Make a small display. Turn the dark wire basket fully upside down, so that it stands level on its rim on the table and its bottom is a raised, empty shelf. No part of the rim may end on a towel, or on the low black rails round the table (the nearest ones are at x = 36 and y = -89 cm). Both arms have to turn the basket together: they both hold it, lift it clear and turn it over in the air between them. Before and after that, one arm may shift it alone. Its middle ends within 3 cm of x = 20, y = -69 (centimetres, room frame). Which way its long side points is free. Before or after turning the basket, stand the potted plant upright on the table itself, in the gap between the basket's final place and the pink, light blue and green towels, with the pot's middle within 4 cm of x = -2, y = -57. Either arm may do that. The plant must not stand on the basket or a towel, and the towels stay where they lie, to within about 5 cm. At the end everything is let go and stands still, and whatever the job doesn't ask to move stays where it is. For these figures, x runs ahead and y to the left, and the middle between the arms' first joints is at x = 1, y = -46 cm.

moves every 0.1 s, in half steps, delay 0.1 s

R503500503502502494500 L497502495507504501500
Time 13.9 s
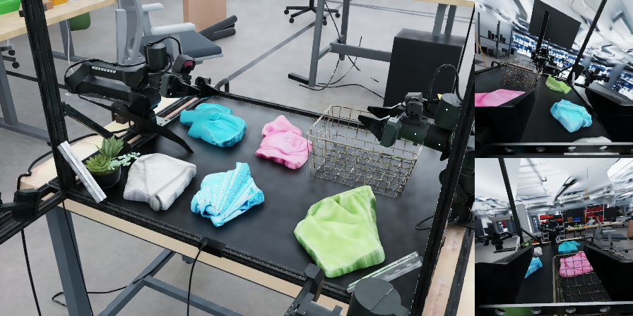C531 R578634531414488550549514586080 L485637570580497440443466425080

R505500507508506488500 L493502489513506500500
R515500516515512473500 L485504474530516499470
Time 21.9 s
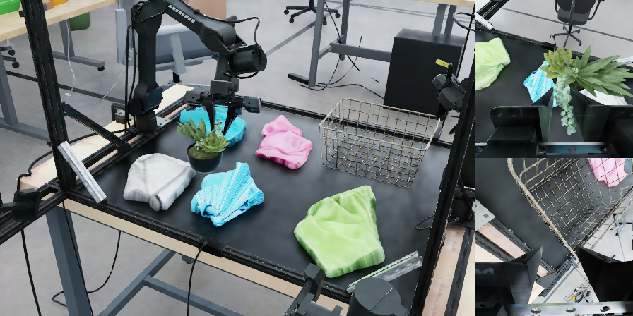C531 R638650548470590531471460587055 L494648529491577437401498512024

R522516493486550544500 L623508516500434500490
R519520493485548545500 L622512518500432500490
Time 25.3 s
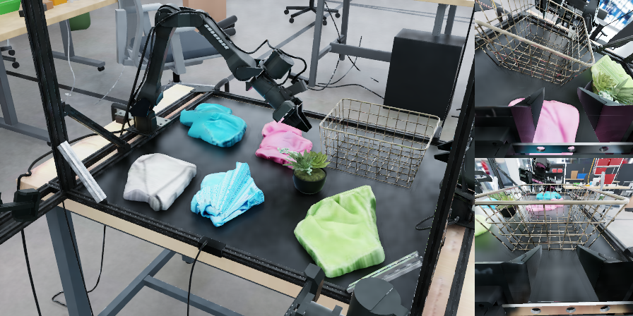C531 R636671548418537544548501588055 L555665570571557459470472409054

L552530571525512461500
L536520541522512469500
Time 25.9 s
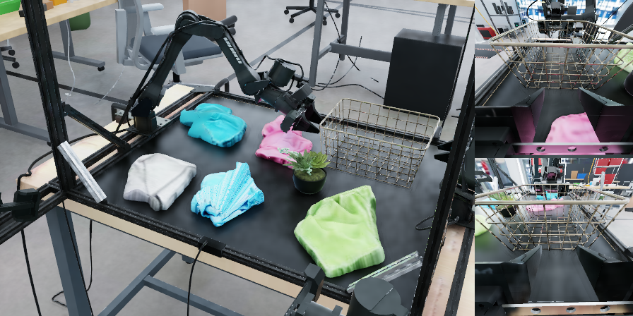C531 R636671548418537544548501588055 L566670582580543459455498411054

hold
hold
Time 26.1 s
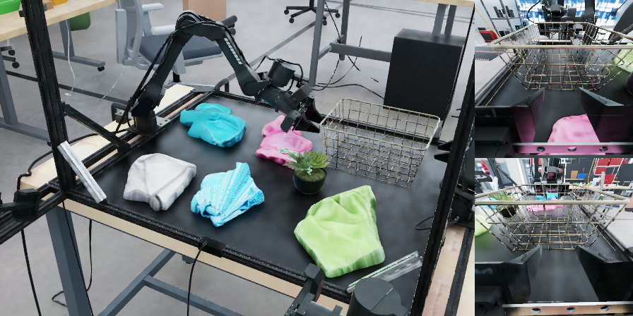C531 R636671548418537544548501588055 L566670583581542459455499411054

hold
L498504499
hold
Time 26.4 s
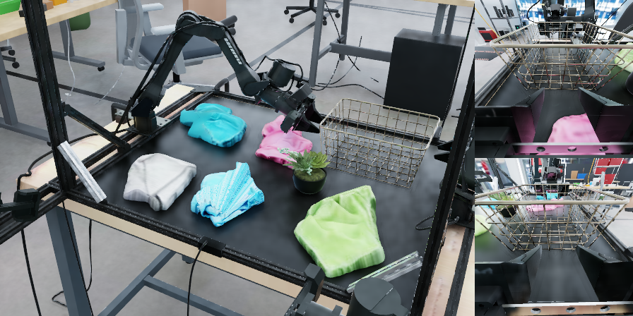C531 R636671548418537544548501588055 L566670583581542459455499411054

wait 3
R497500500 L507500501498502499500
R493502502 L511500499
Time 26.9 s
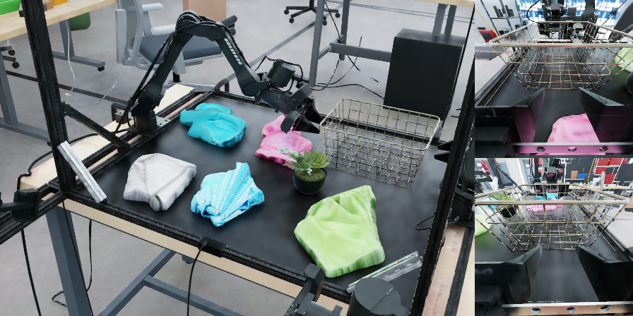C531 R636671548418537544548501588055 L566670582581542459455499411054

R479506503501500498500 L524500500500502494500
R474508506504500498500 L534502497499504492500
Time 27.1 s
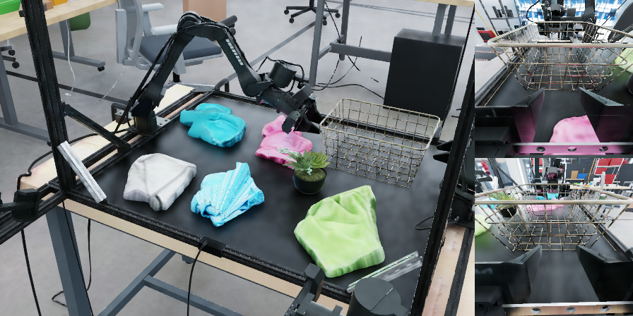C531 R635671548418538544548500588055 L567671583581541458454499411054

R470510511 L536508489498504496500
R470512514 L534508485
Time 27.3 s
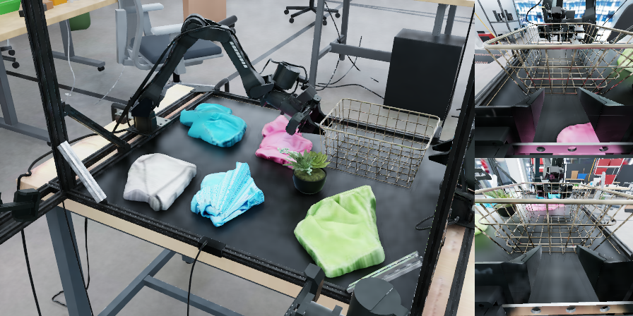C531 R632672549419538545548499588055 L571671582581539457453500412054

R474510512 L531512485
R478508510 L527510487
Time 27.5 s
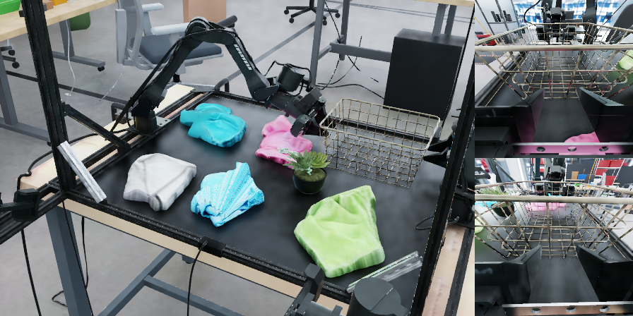C531 R629674550419537545548499588055 L574672580581539456452500412054

R484506507 L518508492
R489504504 L514504493
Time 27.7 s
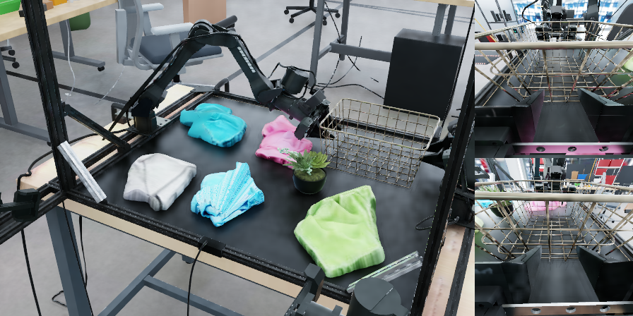C531 R627674551419537545548499588055 L576674579581539456452500412054

R497502503500500500460 L506502500500500497460
R497500500500498500460 L503500500500500497460
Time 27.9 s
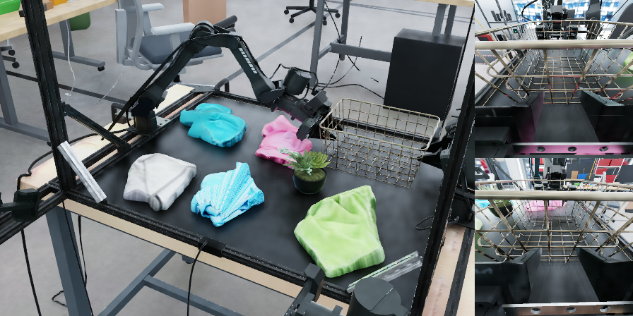C531 R627675552419537545548499588049 L578674579581539456452500412049

R499500502500500500460 L500500500500500500460
R500500500500500500467 L501498498500500500466
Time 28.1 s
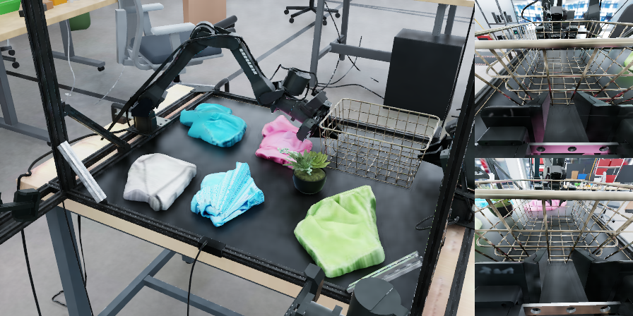C531 R627675552419537545548499588035 L578674579581538456452500412034

R498500499500500500466 L501498498500500500466
R500500500500500500466 L502500501500500500466
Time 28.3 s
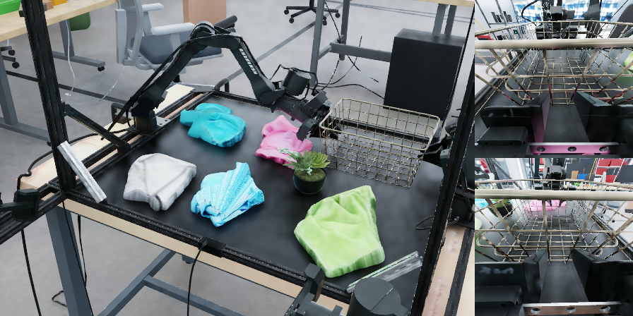C531 R627675552419537545548499588035 L578674579581538456452500412034

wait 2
R500494500 L500492500
R500486500 L500488500
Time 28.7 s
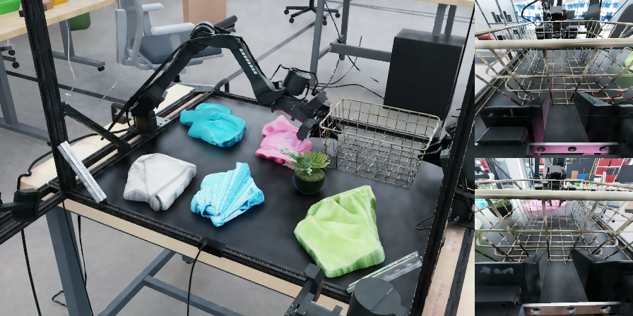C531 R627675552419537545548499588035 L578674579581538456452500412034

R499472502 L502472501
R499462502 L500462500
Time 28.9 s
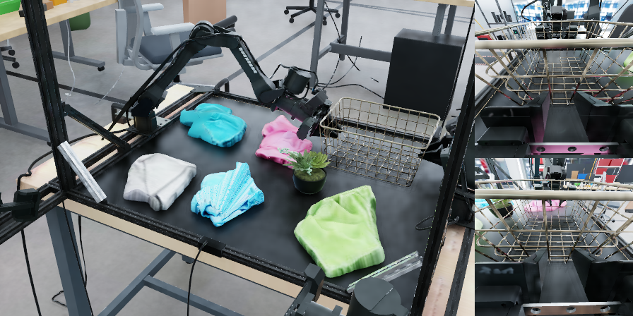C531 R627673552419538545548499588035 L578673579581538456452500412034

R498462499 L500458500
R500466500 L502466501
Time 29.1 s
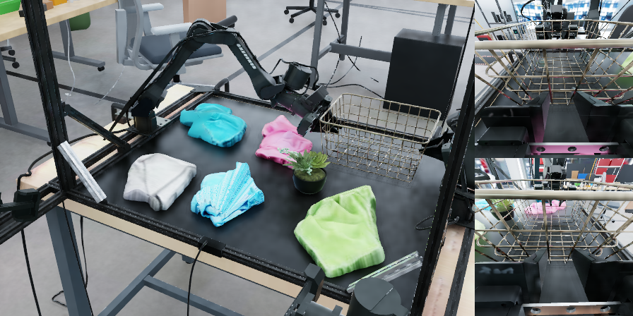C531 R627669552419538544548499588035 L578669579581539456452500412034

R500478500 L501476498
R500486500 L502482501
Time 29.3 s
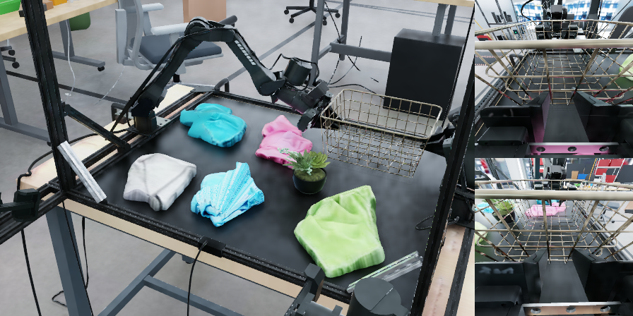C531 R627666552419538544548499588035 L578666579581539456452500412034

R497492500 L502490501
L502494501
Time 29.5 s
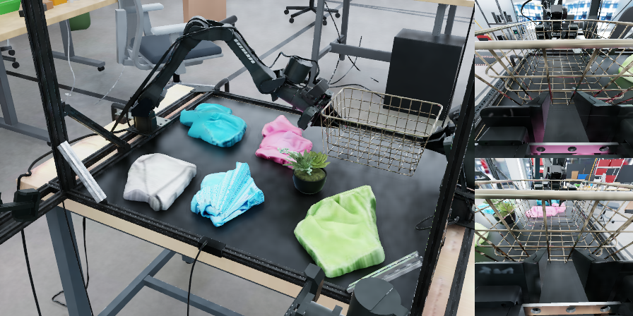C531 R627665552419538544548500588035 L578665579581539456452500412034

L502496501
hold
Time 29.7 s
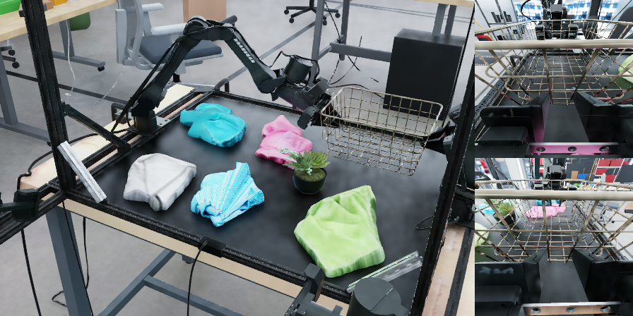C531 R627665552419538544548500588035 L578665579581539456452500412034

L500496500
L500496500
hold
R500490500 L500488500
R500480500 L502476501
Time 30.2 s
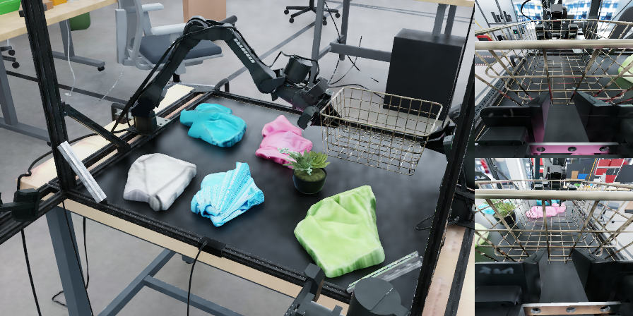C531 R627665552419538544548500588035 L578665579581539456452500412034

R496458507490500505490 L496458507487500500490
R491440513481502510490 L493446515474502499490
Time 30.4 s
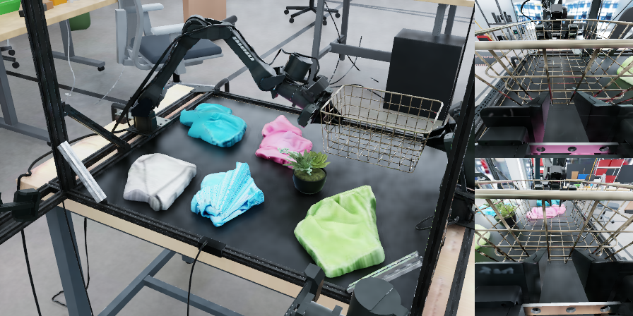C531 R627662552419538544547500588035 L578662579581538456452499412034

R481424526461506524490 L484442525446504501490
R470418532444510534490 L476440534425504502490
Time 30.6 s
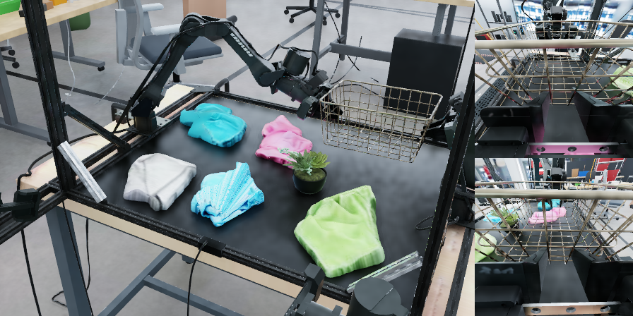C531 R625656553417538541548510587035 L577657581581533451452489413034

R467424535435516542490 L473450538414502505490
R469436534431520544490 L473460535411504508490
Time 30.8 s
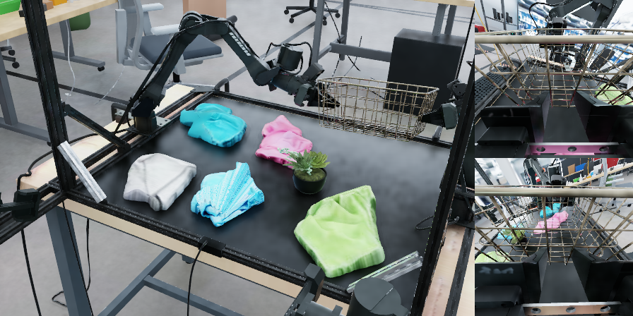C531 R622648556414535536548535580035 L575652585581519444453464419035

R472450529435524542490 L477470527414502511490
R477458527438526539490 L480476523419500512490
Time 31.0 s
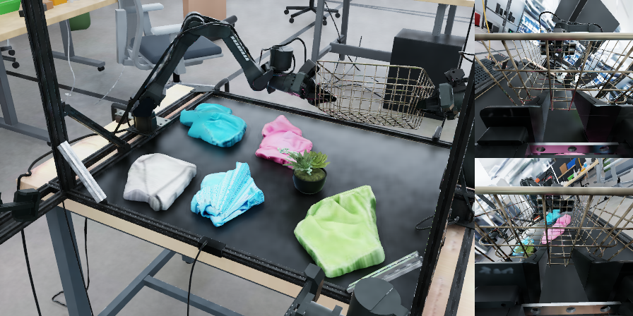C531 R618642559411531535546559566035 L572648589581504441455440434035

R483468520444526534490 L486482517430500514490
R487474515453524531490 L487484512439500513490
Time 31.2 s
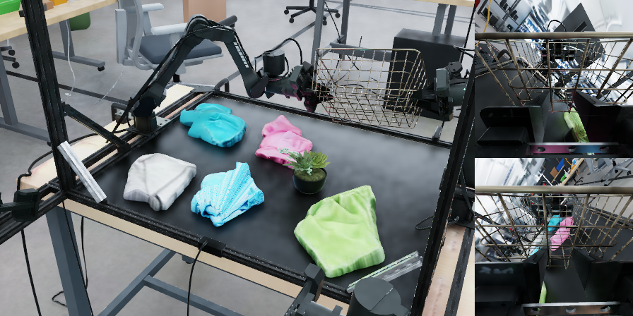C531 R616637562411526537542578547035 L571647591582492443459422453035

R489482509458522527490 L491482511449498514490
R492484509461520524490 L492486509452496516490
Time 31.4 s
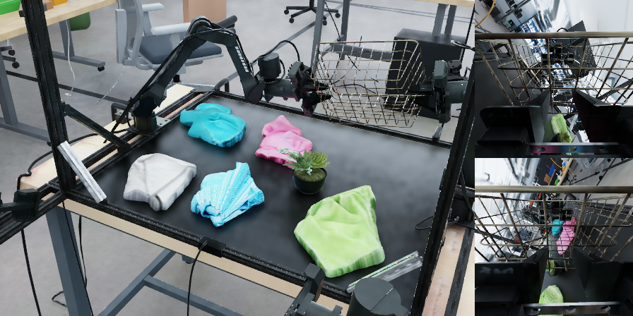C531 R614635563412523540537588530035 L570646592583485446464412469034

R493486508463520521490 L495488506454498516490
R496490505462520520490 L495488506456498518490
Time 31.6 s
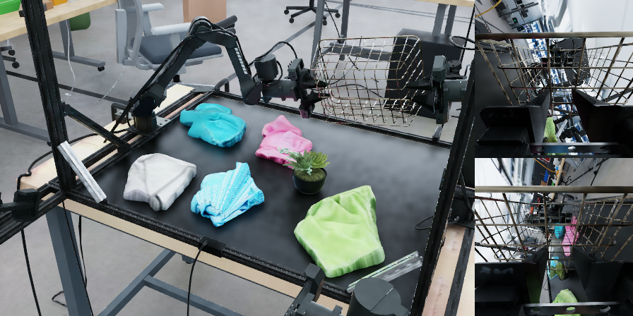C531 R613633564413522544531594516035 L569645592585482450470406483034

R497490503461522521490 L497490503453496521490
R497492503459524523490 L496492502451496524490
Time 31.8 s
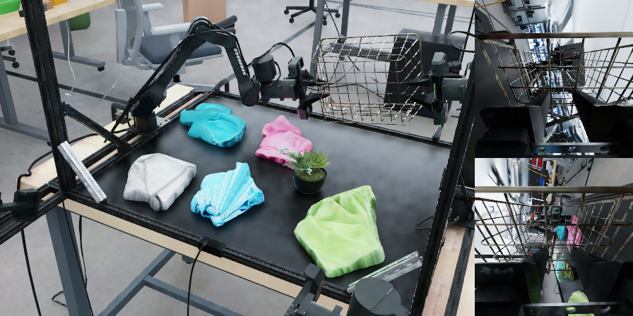C531 R613632564414521546524597501035 L569644593587480454476403498034

R500494500449530525490 L498490499443494533490
R504494498440534530490 L500490497436494540490
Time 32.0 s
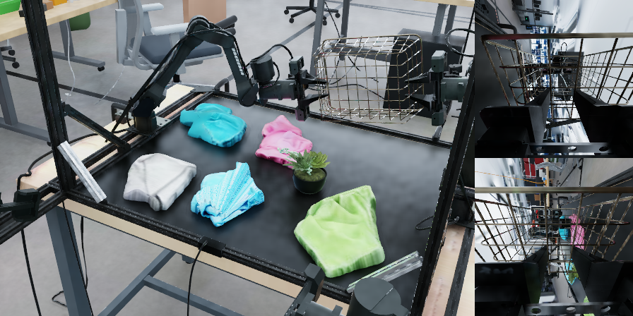C531 R612631564416521550516598485035 L568643592589481460485402514034

R512500492433536532490 L504494493433492551490
R516506487429536534490 L509496489431492556490
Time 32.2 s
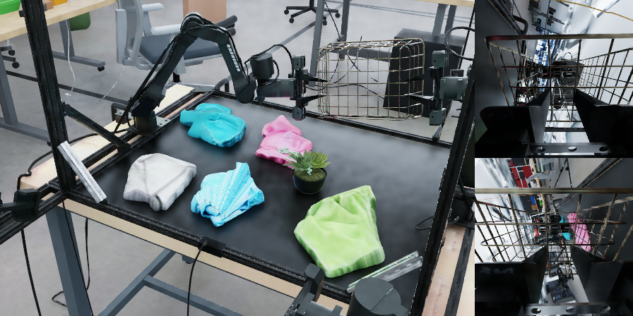C531 R612630563420524555502593462035 L568643591593486466500407536034

R523514480426534531490 L513502482433494563490
R528520477423532531490 L517506477434494565490
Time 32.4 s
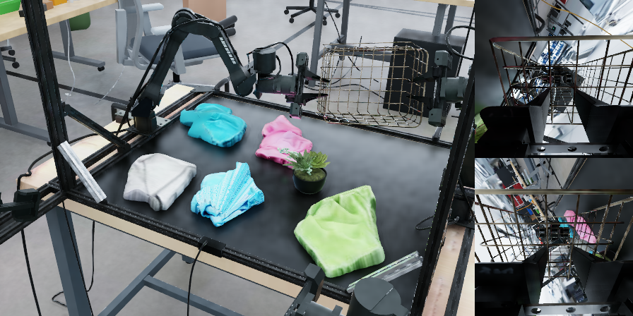C531 R613631562423529557486579441035 L569642589595498470516419557034

R533530470426524531490 L522512471440494570490
R538542464425522533490 L527524468442494574490
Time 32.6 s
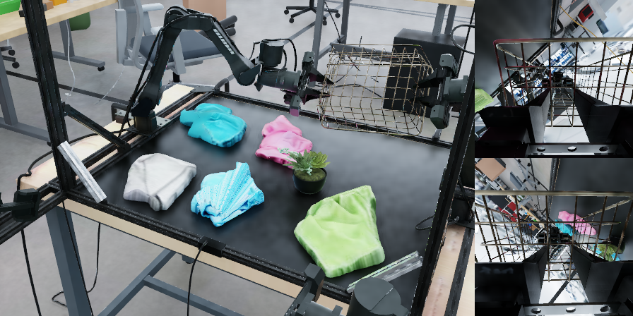C531 R616633559425535556472559424035 L570643585595513470531439573034

R542562457426514531490 L531536458446496575490
R549578452427508530490 L534548451449496575490
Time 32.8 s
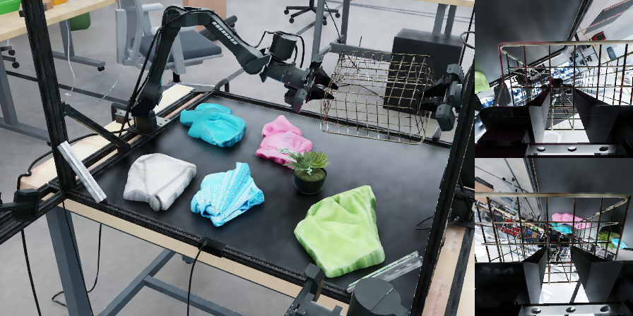C531 R620637556424540551461534414035 L573645582590531469542464583034

R542594457448502524490 L531570455465496557490
R536606465470500516490 L527584462479498537490
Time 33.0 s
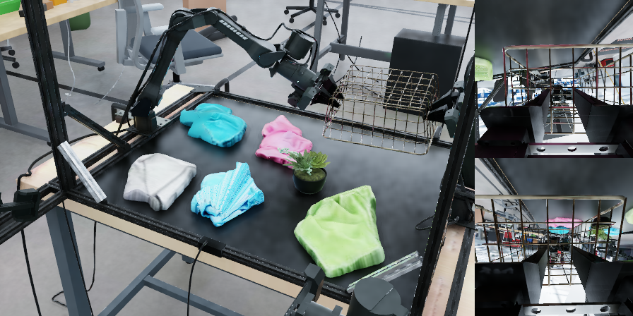C531 R624645551420542543457510410035 L576650576581546464546488588035

R521598479488500508490 L513590482492498519490
R509580489 L504582493498500509490
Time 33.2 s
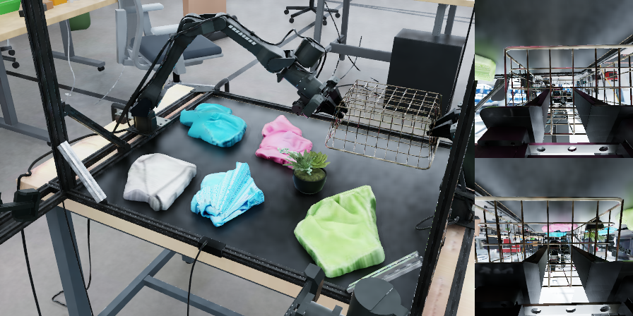C531 R627655549418541540456500410035 L578658573576552462546498589035

R504558498 L497564500
R503544500 L499550502
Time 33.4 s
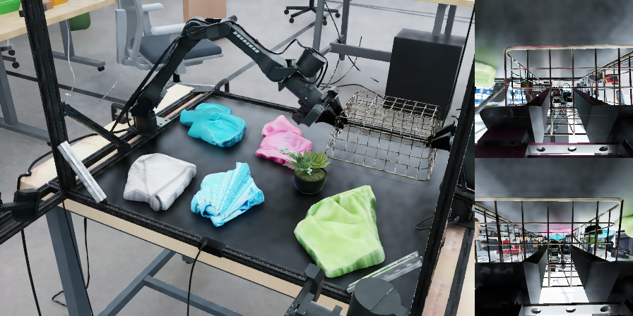C531 R628663548418541539456499410035 L579665572576553461546499589035

R503526500 L499530502
R503518500 L496524502
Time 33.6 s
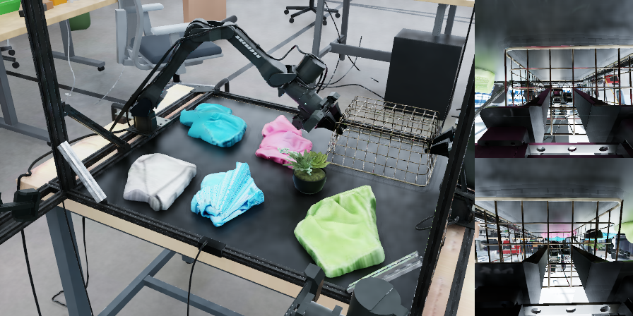C531 R628666548418541539456499410035 L579669572575553461546499589034

R503508500500500497519 L497514503500500503518
R504504498498500499519 L496508502500500503518
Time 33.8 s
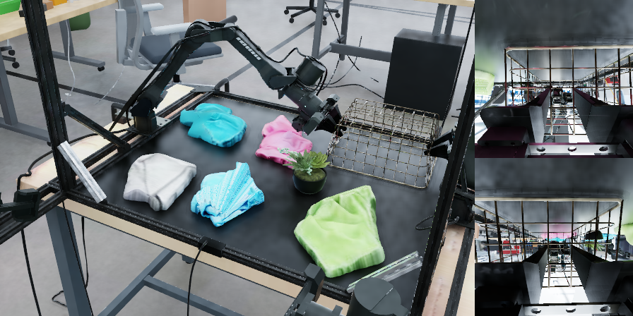C531 R628668548418542539457499410035 L579670572575553461546499589035

R504502498498500499516 L497504503500498503516
hold
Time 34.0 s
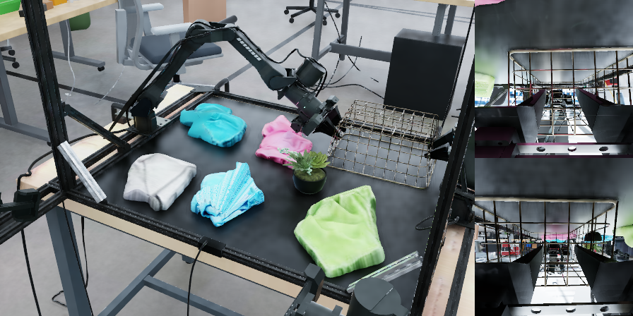C531 R628668548418543539457499410051 L578672573574555462546500589049

hold
hold
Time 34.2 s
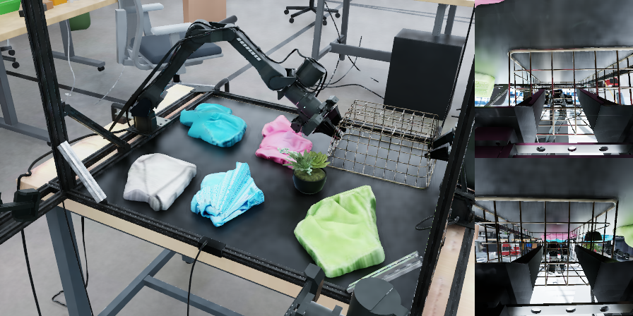C531 R628668548418543539457499410052 L578672573574555462546500589051

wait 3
R508496497 L493496505
R514492493 L485490508
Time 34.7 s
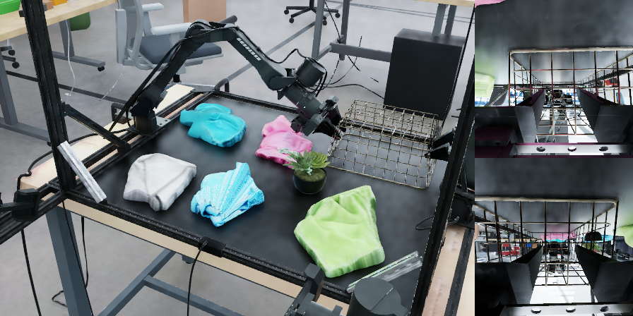C531 R629668548418543539457499410052 L578671573575555462546499589051

R531484485 L470478516
R545478481 L456470520
